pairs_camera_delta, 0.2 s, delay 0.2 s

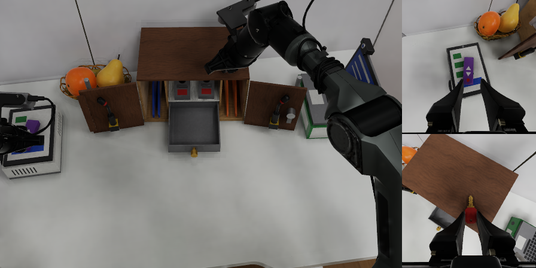R 62 -157 933, -26 18 95, 84 -45 31, 23. L -396 7 907, 5 -2 100, 100 5 -5, 34. Camera 869, 0 -56 -83

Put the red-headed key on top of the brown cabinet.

R: position x=-2 y=+2 z=+6 rotation rx=+0.5 ry=-0.3 rz=-0.2 grip=-23 | L: position x=-10 y=+4 z=+2 rotation rx=-1.3 ry=+0.6 rz=+2.1 grip=+1
